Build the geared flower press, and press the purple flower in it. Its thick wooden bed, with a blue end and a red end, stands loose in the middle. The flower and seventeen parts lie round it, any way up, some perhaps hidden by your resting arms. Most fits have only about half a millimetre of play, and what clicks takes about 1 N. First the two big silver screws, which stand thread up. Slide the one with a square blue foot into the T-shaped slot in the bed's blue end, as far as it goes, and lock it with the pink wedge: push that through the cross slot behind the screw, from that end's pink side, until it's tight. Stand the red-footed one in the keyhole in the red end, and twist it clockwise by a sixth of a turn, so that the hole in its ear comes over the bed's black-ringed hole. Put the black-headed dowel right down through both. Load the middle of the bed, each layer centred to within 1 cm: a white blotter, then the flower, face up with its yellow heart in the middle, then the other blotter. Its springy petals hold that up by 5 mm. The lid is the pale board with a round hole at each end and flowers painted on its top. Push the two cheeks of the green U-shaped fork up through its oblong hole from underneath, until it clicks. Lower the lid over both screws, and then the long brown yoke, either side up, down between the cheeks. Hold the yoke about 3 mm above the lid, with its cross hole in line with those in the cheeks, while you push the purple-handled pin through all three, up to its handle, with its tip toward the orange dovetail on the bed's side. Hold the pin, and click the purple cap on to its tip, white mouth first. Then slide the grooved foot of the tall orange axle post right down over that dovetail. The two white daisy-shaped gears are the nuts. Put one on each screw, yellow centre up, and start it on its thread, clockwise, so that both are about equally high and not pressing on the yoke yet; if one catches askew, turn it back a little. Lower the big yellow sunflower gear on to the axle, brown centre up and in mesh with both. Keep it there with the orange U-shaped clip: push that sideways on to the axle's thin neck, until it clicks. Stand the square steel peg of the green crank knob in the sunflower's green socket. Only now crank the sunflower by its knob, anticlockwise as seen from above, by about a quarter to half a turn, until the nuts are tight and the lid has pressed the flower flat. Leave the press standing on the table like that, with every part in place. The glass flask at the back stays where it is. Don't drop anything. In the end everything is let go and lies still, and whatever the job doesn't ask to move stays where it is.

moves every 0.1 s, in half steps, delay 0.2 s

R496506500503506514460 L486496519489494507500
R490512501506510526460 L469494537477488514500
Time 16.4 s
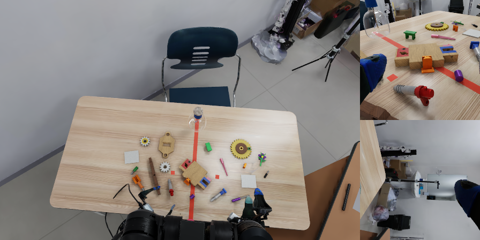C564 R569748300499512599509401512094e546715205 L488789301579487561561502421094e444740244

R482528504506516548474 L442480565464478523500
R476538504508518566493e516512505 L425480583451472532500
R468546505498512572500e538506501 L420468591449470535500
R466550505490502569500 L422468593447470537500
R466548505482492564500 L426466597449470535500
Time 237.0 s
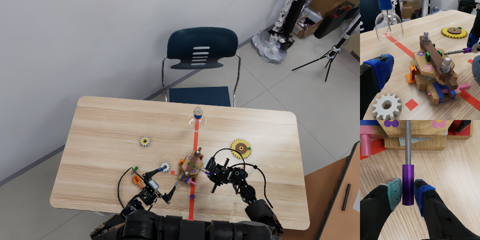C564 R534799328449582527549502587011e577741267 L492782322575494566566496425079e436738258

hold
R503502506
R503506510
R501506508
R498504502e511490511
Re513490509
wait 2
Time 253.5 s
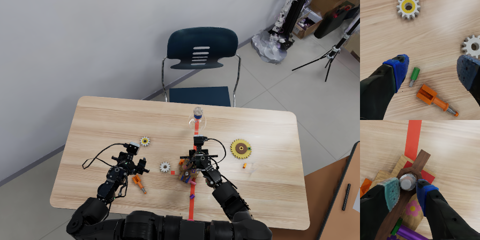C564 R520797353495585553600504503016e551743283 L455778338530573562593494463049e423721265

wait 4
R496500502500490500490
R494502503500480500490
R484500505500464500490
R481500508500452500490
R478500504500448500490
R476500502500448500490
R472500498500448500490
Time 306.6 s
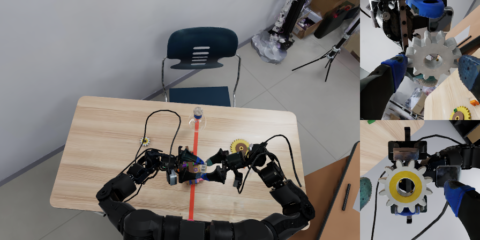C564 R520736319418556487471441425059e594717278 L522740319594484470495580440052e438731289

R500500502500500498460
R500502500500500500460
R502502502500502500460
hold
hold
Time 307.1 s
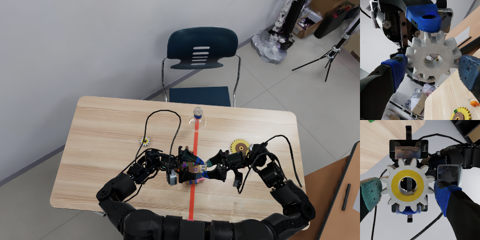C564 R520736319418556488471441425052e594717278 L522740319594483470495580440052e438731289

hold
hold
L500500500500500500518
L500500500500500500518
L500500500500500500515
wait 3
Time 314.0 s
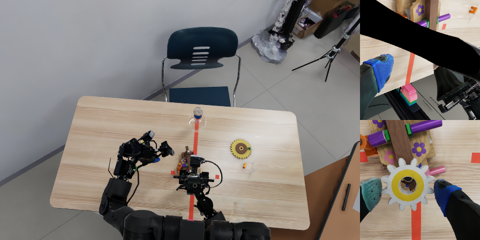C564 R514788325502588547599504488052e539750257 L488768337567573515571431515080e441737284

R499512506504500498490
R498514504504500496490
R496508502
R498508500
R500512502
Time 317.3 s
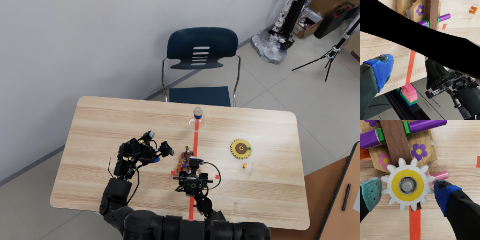C564 R514796326504587549599502488052e540750257 L488768337567573515571431515080e441737284

R498504496
R500504496
R500504496
R500504496
R500504496
R500504498
hold
R500502498500502500524 L482506502511504509500
R500504496498500500524 L464510503522506518500
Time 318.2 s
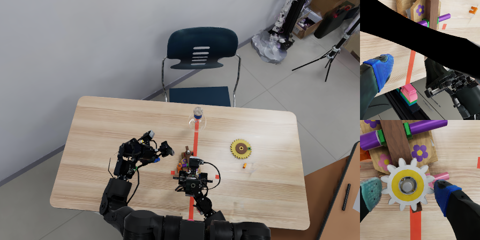C564 R514796327504587550599502488052e540750258 L488768337567573515571431515080e440737283

R500502498500500500519 L438514503535510531500
R500496504 L422516503546514540500
R498496502502492500500 L416518499550514544500
R498496502500484500500 L415520497548516544500
R500500500498472502500 L417522493546516544500
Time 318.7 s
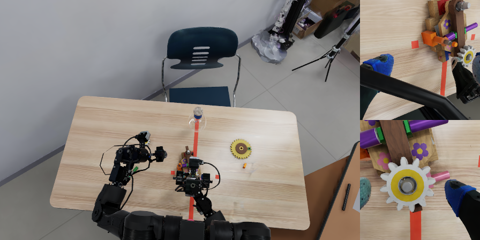C564 R514796326503587549599502490074e542750258 L474773339549579537587453485080e435735275

R500500498498464504500 L417522495546516544500
R502498502500462502500e554502515 L437520490533512535500
R501494506502462502500e556498521 L453518488522508524500
R503494508504460500500 L477510492511506511500
R500496504502460500500 L489506493
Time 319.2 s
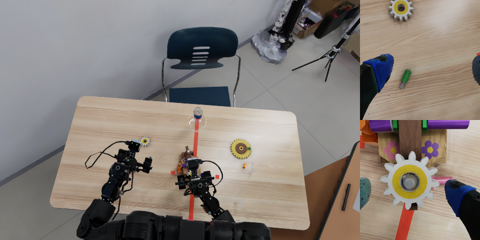C564 R514797325486588545598505520074e550750259 L457778340531572562593492464080e428729264

R498496502502460500500
R500496504502462498500
R500498504502462498500
R500498502502460500500
R502498502502462500500
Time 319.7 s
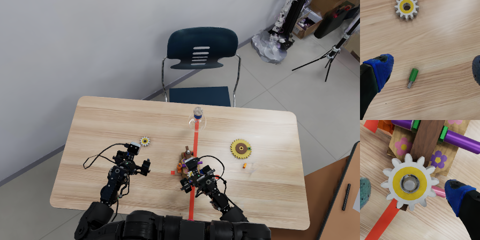C564 R514797325471588538584504554074e559749264 L456779339530573562593493463080e427728262

R504500502500462500500
R500500502500460500500
R502500504502462498500
R502498502502462500500
R502498502500462500500
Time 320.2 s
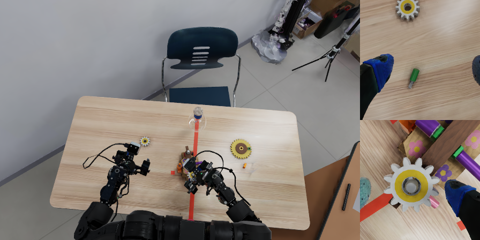C564 R514797325459587526559504580074e564746269 L456779339530573562593494463080e427728262

R504500502500462498500
R500500502502462500500
R502500502502462500500e524474542
R504502502500462498500e522468548
R507500505502470496500
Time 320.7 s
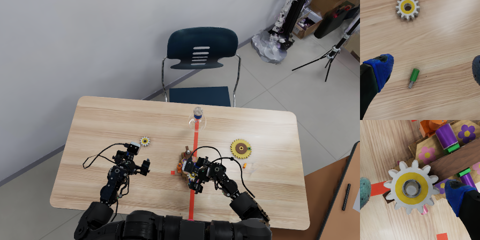C564 R514796324451587510527505596074e567743276 L456779339530573562593494463080e427728262

R502500504500480500500
R500500500500488500460
R504500502500496498460
R502500500500500500460
R500502498500500500460
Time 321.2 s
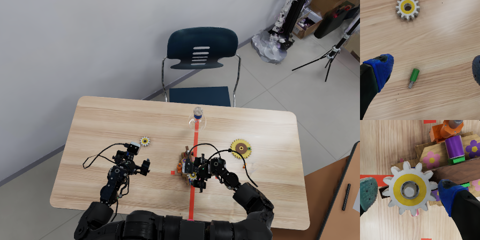C564 R515796325451587502511504599053e570738282 L456779339530573562593494463080e427728262

R500500498500500500460
R500500498500500500460
R502502500500508500490
R504502500500518500490
R502502500500532500490e515496493
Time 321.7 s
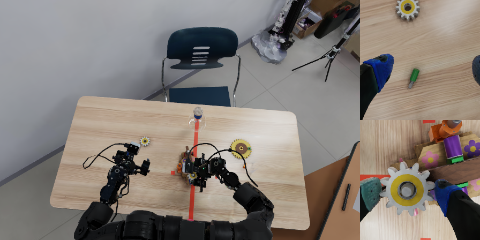C564 R515796325451587503513504599053e571738282 L456779339530573562593494463080e427728262

R500502498498540500490e513500489
R502502498500538498490
R502502498500542498490
R502502496498544498490
R502502496498542500490
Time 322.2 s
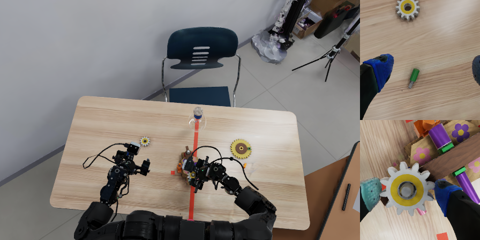C564 R514797326455587520546504589053e572740279 L456779339530573562593494463080e427728262

R502502496500542500490
R502502496500542500490
R501504494498542498490
R501504494498544498490
R501504494498544500490
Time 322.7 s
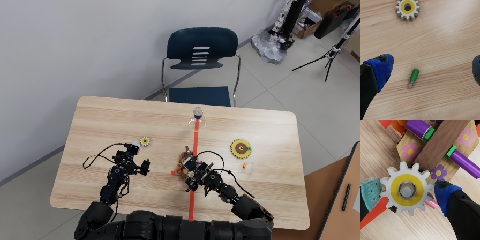C564 R514797326466587536576503564053e569744273 L456779339530573562593494463080e427728262

R499502494496542500490
R501504494496542500490e461518473
R503506494496544500490e455520470
R501506492498546500490
R499504492498546500490
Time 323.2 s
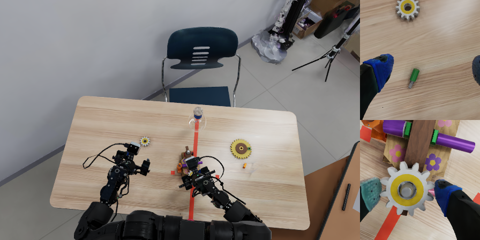C564 R514797326482587546595503531053e561747268 L456779339530573562593494463080e427728262

R499502494498544502490
R499502494496542502490e439510473
R499504494496534500490e439508469
R497504492496526502490
R497502494498514502490
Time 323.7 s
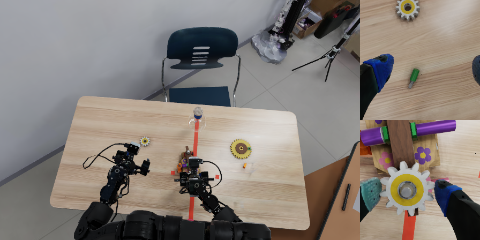C564 R514797327500587550600503494053e551750263 L456779339530573562593494463080e427728262

R497502494
R497502494
R497502494
R497502494
R497502494
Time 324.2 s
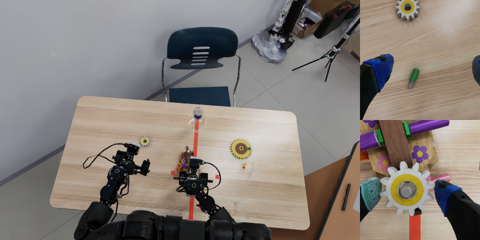C564 R514797327503586550599503489053e547750262 L456779339530573562593494463080e427728262

R497502494
R497502494
R500502496498500500525 L501512514499484494460
R500502496498500500525 L502524526497468488460
R500502498498500500521 L510542547498448478474
R503496508e481500490 L516552563500434472493
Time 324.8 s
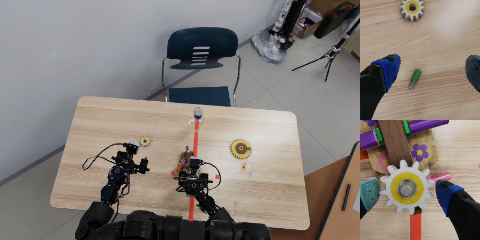C564 R514798325503588548599504488072e546750261 L455781341524572565596491474047e431732264

R502478504e482500481 L522556570499428466500
R503462492502500500500 L525552574499426466500
R522450496506496499500 L526554570499436470500
R542448500508494499500 L530554564502448474500
R571452506510492497500e533500469 L522542546500466480500
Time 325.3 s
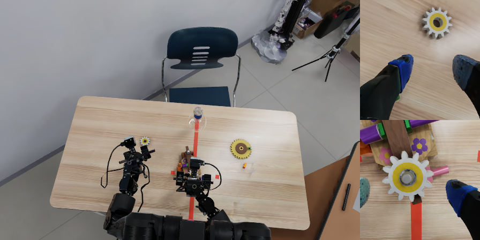C564 R515792325502587549599505488076e547750258 L457796358497572570589470535041e448744274

R587456510512490499500e541498462 L521530534501482486500
R605464509514492499500 L514510521501492494500
R611470510514490497500 L511500509
R615474512514490497500 L508496505
R618476514514490497500 L504498504
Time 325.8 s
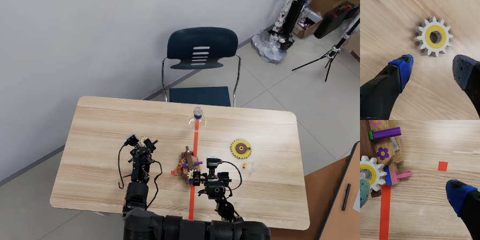C564 R536783325496583555600506498076e559748251 L460802365491572569578462550041e458746283

R619482510514490495500 L504500502
R619486510514490495500 L504498502
R619494508512490497500
R621500507510490497500
R597504504506494495500
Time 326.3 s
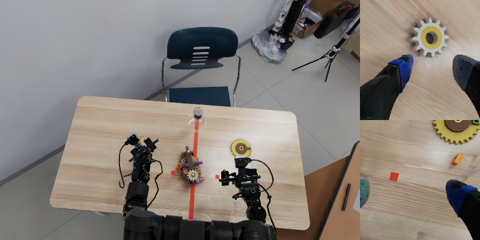C564 R563778328488576564599507510076e575742245 L460802366491572569578462550041e459746283

R572504502504496496500e514488497
R534504501
R516504499
R506500499
R504498502
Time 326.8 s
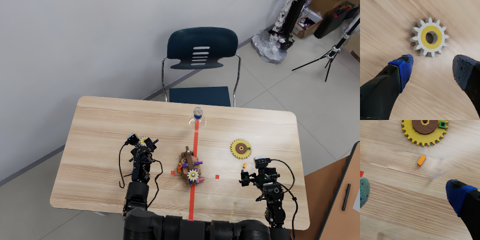C564 R577779328487574566599505514076e581738243 L461802366491572569578462550041e459746283

R504498500
R504498500
hold
hold
hold
hold
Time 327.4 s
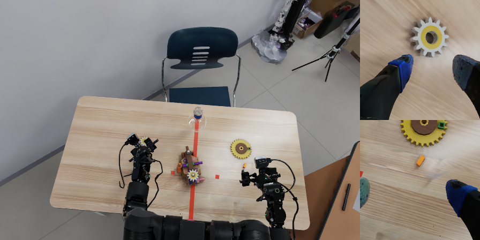C564 R578779329487574566599505515076e581738243 L461802366491572569578462550041e459746284

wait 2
L499510508502502500460
L499520514502502500460
L499516510500500500474
L501510512500500500494
L499510514
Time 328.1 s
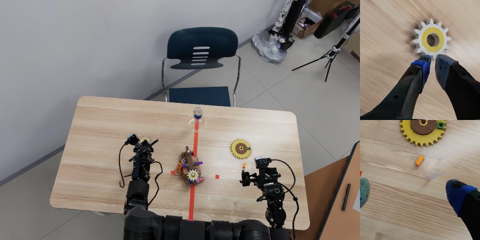C564 R578779328487574566599504515076e581738243 L460805367492572569578462550000e460745286

L499510510
L499510508
L499510508
L501510506
L502508504
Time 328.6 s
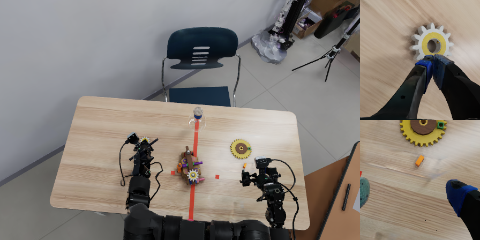C564 R578779328487574566599504515076e581738243 L460808369492572569578462550000e461744290

L502508504
L500506502
hold
hold
hold
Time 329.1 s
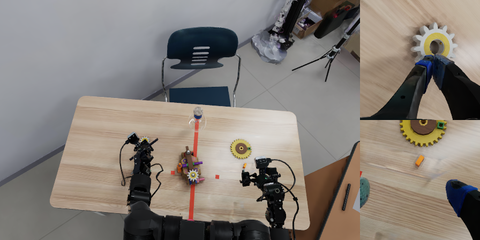C564 R578779328487574566599504515076e581738243 L460809370491572569578461550000e462742292

hold
hold
L502502500
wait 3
L500506498
L500506498
L500504498
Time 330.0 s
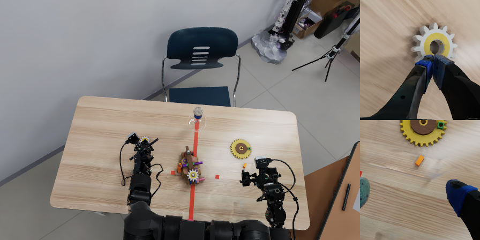C564 R578779328487574566599504515076e581738243 L460809370492571570578461549000e462742292

L500504498
L501504484
L501506468498498502500
L502510460
L504512459
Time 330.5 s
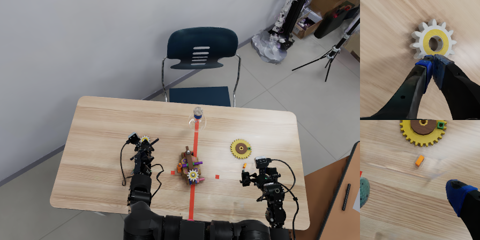C564 R578779328487574566599504515076e581738243 L461809368492571570578461549000e462744290

L503512462
L503512464
L505508463
L509504465
L509506465
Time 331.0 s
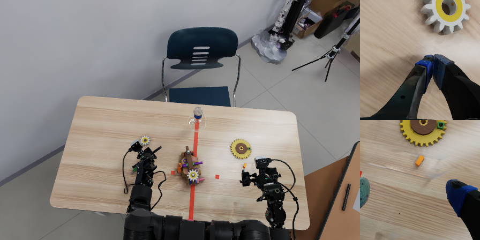C564 R578779328487574566599504515076e581738243 L464812360492572569578462549000e462748280

L507508463
L509508463
L509508465
L507512465
L505514469
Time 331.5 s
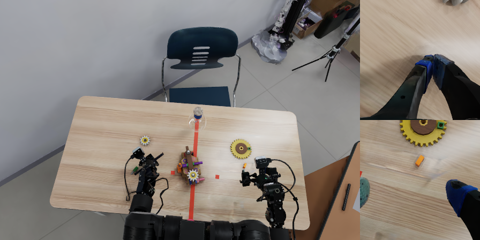C564 R578779328487574566599504515076e581738243 L467812352491571570578462549000e462750272

L506512471
L504512476
L502512476
L502512474
L502512472
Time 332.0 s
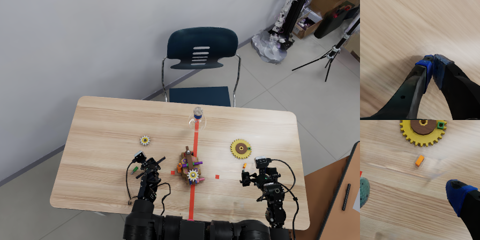C564 R578779328487574566599504515076e581738243 L468813349491569572579461548000e462751268

L502516472
L502518474
L500518476494500499500
L498518478492500499500
L496516480492498499500
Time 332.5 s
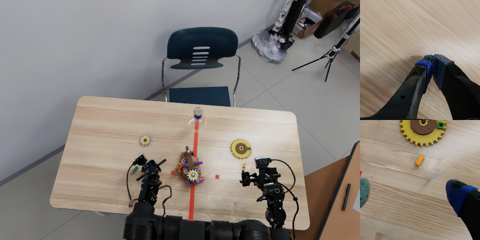C564 R578779328487574566599504515076e581738243 L469813347491568573579460547000e462751266

L496514480492498499500
L500500500500500500500
hold
hold
hold
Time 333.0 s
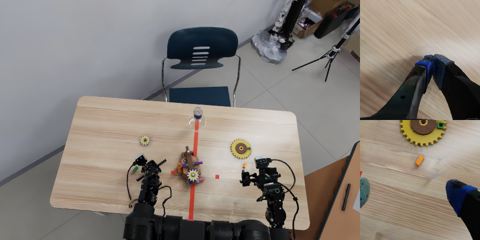C564 R578779328487574566599504515076e581738243 L469813347491568573579460547000e462751265

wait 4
L497486494
L495472490
L497458486500500502540
L497450484502500502540
L499466492504502502529
L498486498502502502510
L496496500
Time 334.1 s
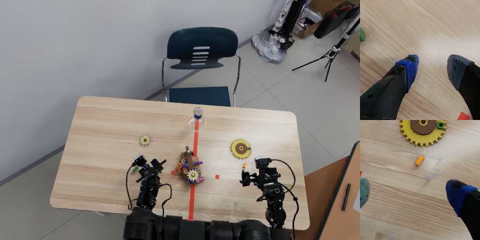C564 R578779328487574566599504515076e581738243 L470805344492569572578460548038e460750261

L496494502
L496494502
L496494502
L496496502
L498496502
hold
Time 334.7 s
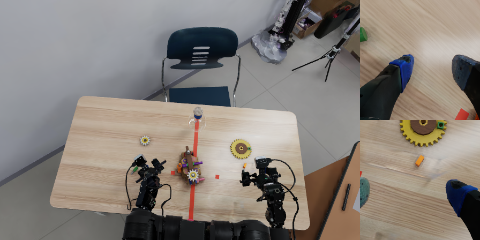C564 R578779328487574566599504515076e581738243 L470805343492570571578460548039e459750260

hold
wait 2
L488492527
L477482552498498498500
L468472573
L481476554502498500500
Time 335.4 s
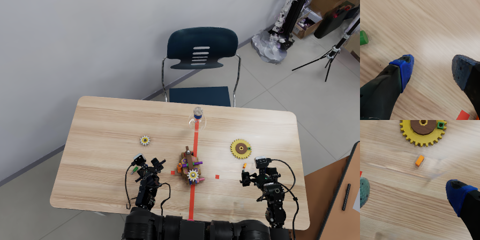C564 R578779328487574566599504515076e581738243 L468805346492571570579461548039e459750263

L482482548
L486488545498500498500
L484488548e510494545
L488482547e513494539
L494490529
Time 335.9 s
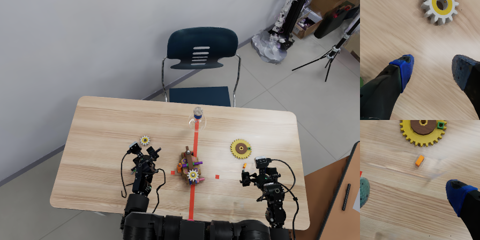C564 R578779328487574566599504515076e581738243 L463801358491572569579463549039e458749274

L502498522
L500504520
L500504520
L500502520
L502502518
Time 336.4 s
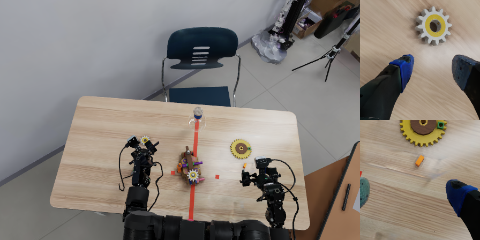C564 R578779328487574566599504515076e581738243 L461801363491572569578462549039e459747280

L502504518
L504504518500500498500
L505500512
L507498507
L506498503
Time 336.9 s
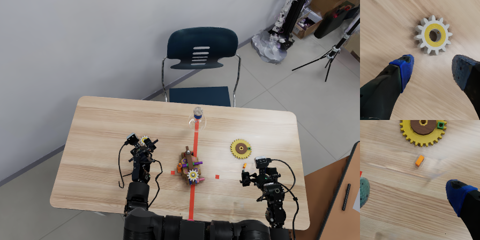C564 R578779328487574566599504515076e581738243 L460802366491572569578462550039e460746283

L504500504
L504500502
L504500502
L504500502
hold
hold
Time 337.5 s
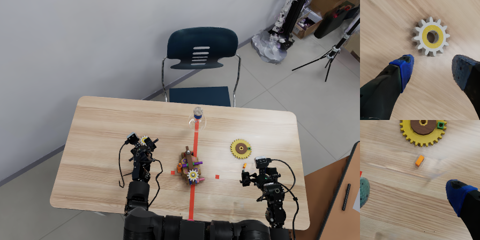C564 R578779328487574566599504515076e581738243 L461802367491572569578462550039e460746284

hold
hold
L499508508500500500460
L497518516500500500460
L499512512498500498475
L499508512500500498495
